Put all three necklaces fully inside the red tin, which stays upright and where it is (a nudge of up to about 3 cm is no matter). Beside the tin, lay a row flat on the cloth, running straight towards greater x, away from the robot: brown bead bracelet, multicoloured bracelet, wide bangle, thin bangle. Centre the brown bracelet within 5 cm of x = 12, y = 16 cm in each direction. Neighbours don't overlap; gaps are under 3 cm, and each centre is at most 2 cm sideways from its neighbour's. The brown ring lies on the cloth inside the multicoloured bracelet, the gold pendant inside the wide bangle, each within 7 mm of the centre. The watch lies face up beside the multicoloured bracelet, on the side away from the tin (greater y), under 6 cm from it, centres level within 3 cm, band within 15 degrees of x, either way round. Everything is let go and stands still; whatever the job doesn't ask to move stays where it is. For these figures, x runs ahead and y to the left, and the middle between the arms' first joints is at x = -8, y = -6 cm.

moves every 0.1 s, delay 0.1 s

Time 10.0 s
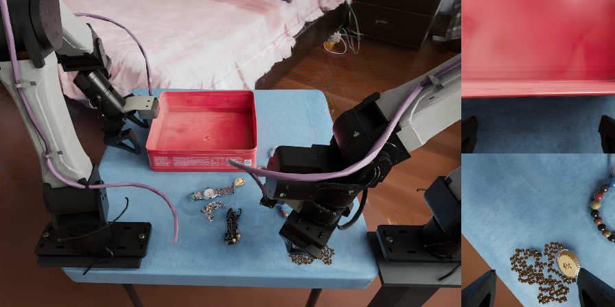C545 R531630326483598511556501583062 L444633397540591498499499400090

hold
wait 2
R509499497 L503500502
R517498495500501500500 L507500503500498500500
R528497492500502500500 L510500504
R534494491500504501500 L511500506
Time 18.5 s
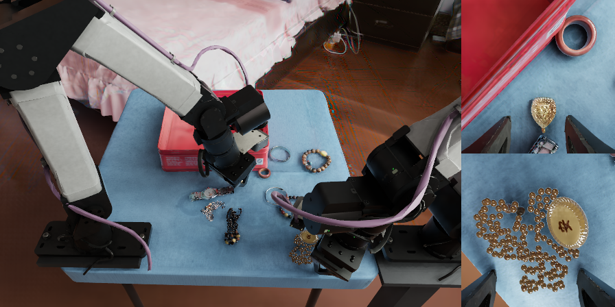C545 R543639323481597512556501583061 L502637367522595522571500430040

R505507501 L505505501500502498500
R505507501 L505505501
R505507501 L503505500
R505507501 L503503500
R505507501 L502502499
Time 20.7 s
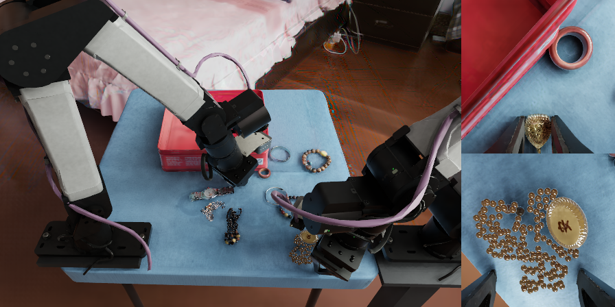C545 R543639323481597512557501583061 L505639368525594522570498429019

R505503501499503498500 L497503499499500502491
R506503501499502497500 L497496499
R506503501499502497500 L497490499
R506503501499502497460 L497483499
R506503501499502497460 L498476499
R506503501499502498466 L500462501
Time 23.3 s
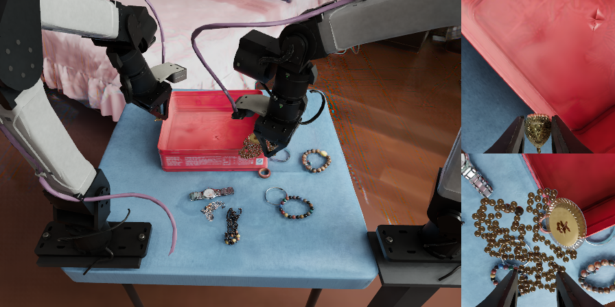C545 R516615376485599507544500590028 L456616402520596520577497436019

R452499569501481504490 L472490532504504498490
R463521554500483502490 L479503527504504498490
R472540541499485502490 L485515522504504498490
R485547519499488501490 L495524514505504498490
R487542509500491503490 L500528510505503498490
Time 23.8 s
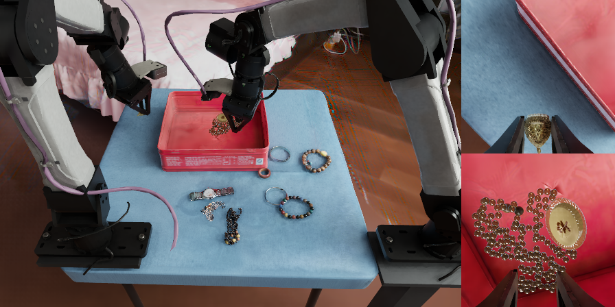C545 R503630398486599502530502595028 L445625409520596518576496435019

R487526506502494505490 L503522509505503498490
R487517505502496506490 L504514513506502498490
R488514505502497506490 L504502515507501498490
R490514503501497505490 L503496512507500498490
R492510502501497504490 L503493509506500498490
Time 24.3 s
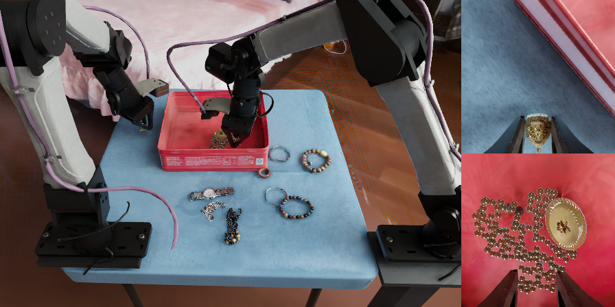C545 R502637398484599503528501596028 L446632410521596519575497434019

R492505502501497503490 L503492507504500498490
R492501502501497503490 L503491507504500498490
R494501501500497503490 L503491507504500498490
R494501501500497503490 L502491507504500499490
R494501501500498502490 L502491506503500499490
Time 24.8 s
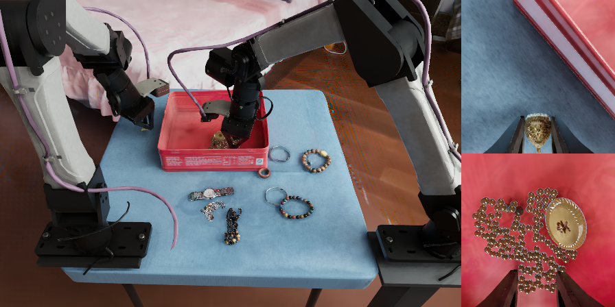C545 R501638399482598504527501596028 L446632410522595521575497434019

R495501500 L501492505
R496501500 L501493504
R497500500 L500495504
R498500500 L500497503
L500498501
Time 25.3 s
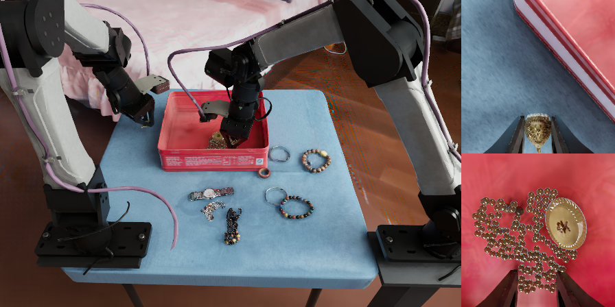C545 R500638399481598504526501597028 L446630411523595523575498434019

hold
hold
hold
hold
hold
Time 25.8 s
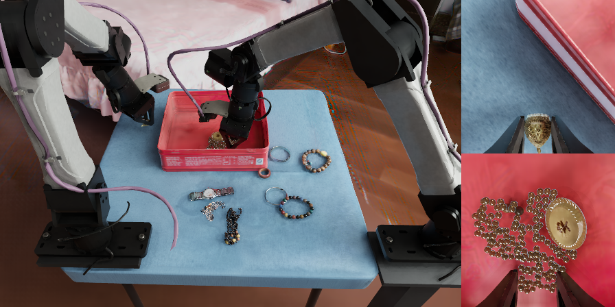C545 R500638399481598503526502597028 L446630411523595523575498434019

hold
hold
R501499500500500500518 L500506500
R501499500500500500518 L500513500
R501500500500500500515 L500518500
L500524498
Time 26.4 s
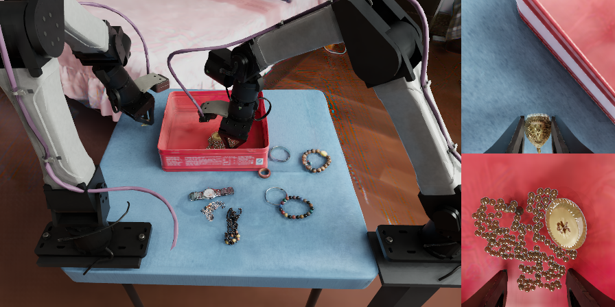C545 R500638399481598503526502597045 L446631413523594525575500434019

L500527495
L500527494
R500497500 L500521496
R500494500 L500516496
R500487500 L500513496
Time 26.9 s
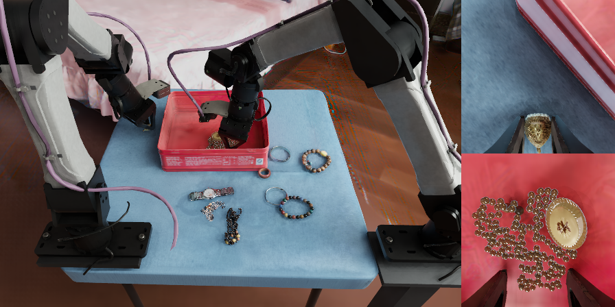C545 R500638399481598503526502597045 L446635413523594525575500434019

R499480501 L500513494
R498464501 L500513493497500500490
R498451500 L500513493497500500490
R499437485502514503500 L500512493497500500490
R501427470503528504500 L500507496
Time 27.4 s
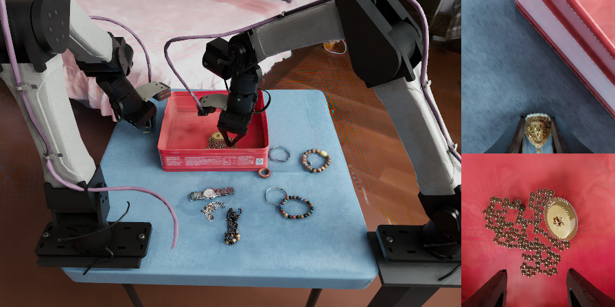C545 R500628398482598504531502595045 L446638411523595523575498434019

R502435446504542505500 L500503499
R501452428504551505500
R503477420504557505500
R502490425505562505500
R502493432508566506500
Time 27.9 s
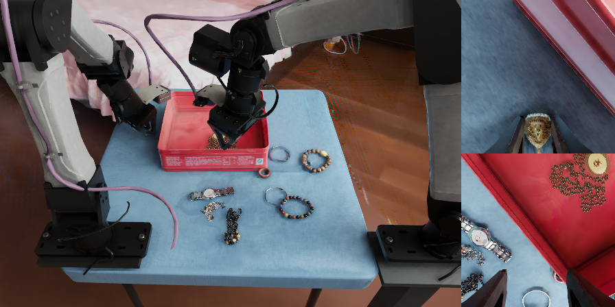C545 R500616365487598516574499567045 L446638411523595523575499434019

R502490436511568507500
R505498439512568507500
R509509441512569505500
R510527460510553504500
R508542478508538503500
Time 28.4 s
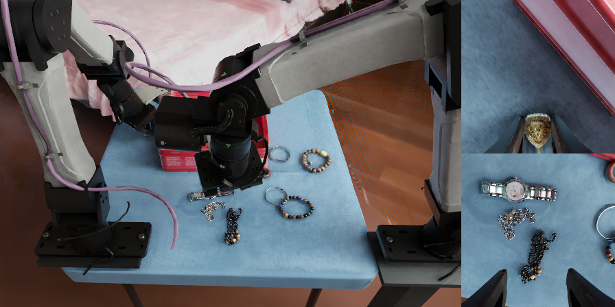C545 R499622336500596529599497510045 L446638411523595523575498434019

R509538496507524502500
R505527506507515503500
R499512508506509504500
R498503508506505504500
R500500508505504502500
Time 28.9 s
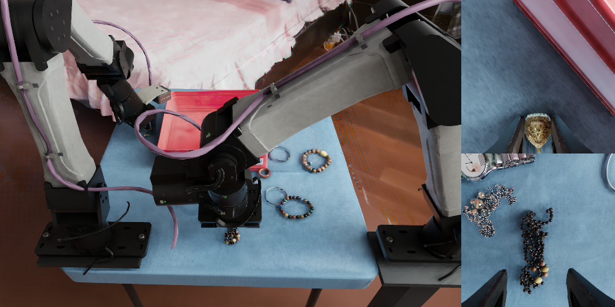C545 R500631335503595530600499496045 L446638411523595523575498434019

R503500507505503501500
R504500507505503500500
R504500507505502500500
R504500506504502500500
R503499504
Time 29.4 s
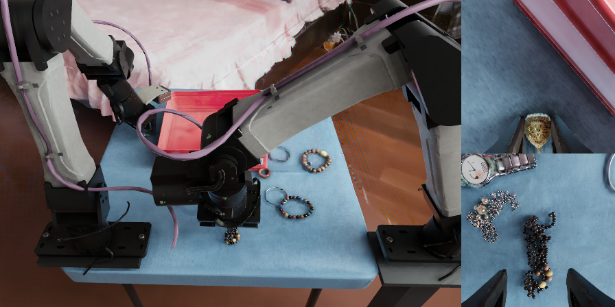C545 R501631336503594533600499494045 L446638411523595523575498434019

R501499502
R500498501
hold
hold
hold
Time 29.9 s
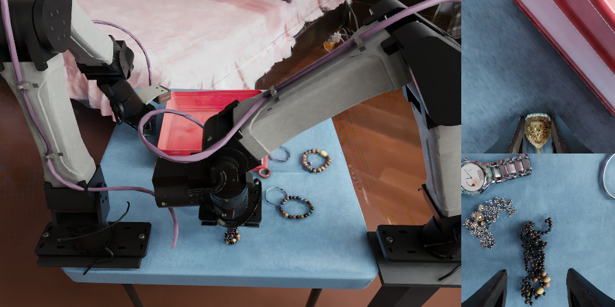C545 R501631337503594535600499493045 L446638411523595523575498434019

hold
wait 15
R498508498
R497516496
R498521496
R499525496
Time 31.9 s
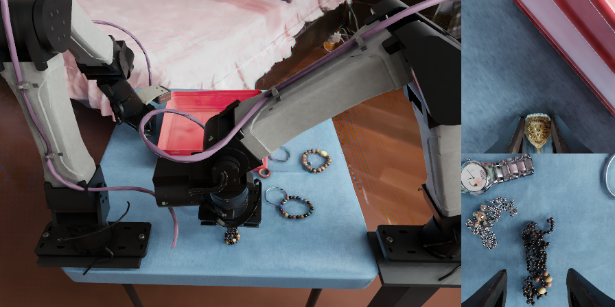C545 R501632337501594535600502493045 L446638411523595523575498434019

R500525496
R499525496
R500523497
R501522497
R502519497500499497500
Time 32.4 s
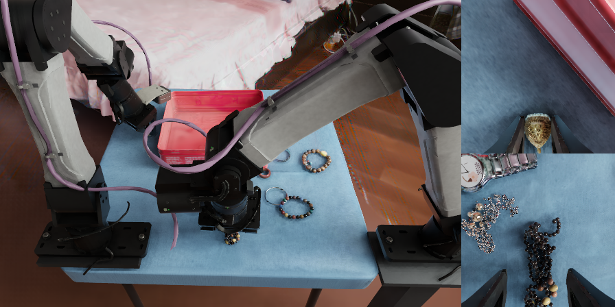C545 R500636337500594535600503493045 L446638411523595523575498434019

R502517497500499497500
R502515497500499497500
R502514497500500496500
R503514496500500496500
R503514496500499496500
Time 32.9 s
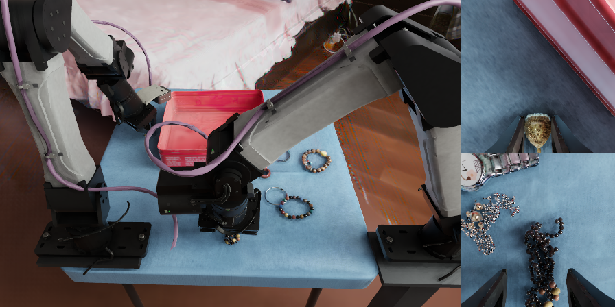C545 R500638337501594535600502493045 L446638411523595523575498434019

R502510497500500497463
R500505498500500499463
R501503500499500499481
R501503500499500499487
R501503500499500499488
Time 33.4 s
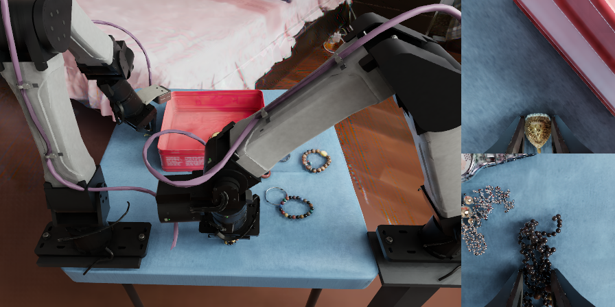C545 R500639336501594535600501493020 L446638411523595523575498434019

R501503500499500499489
R501502500499500499489
R501502500499500499489
R501503500
R501502500
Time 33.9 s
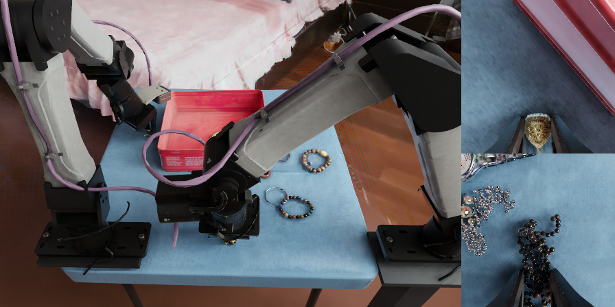C545 R500639336502594535600501493020 L446638411523595523575498434019

R501502499
R501502499
R501496500 L500499500500500500514
R501490500 L500499500500500500514
R501483500 L500499500500500500511
R501476500
R499459502
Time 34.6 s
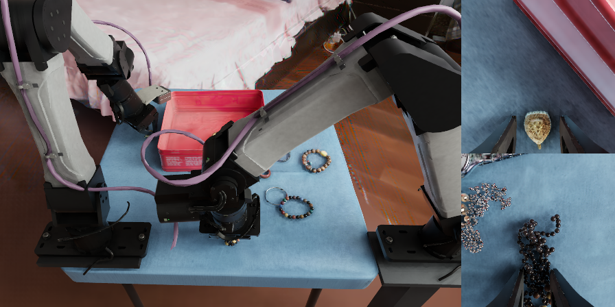C545 R501638335504594534600498493020 L446638411523595523575498434032

R498445504
R497429521501490503490 L500496501
R498419537501479504490 L500493501
R501432563501470503490 L500486502
R500450579501464502490 L500479503
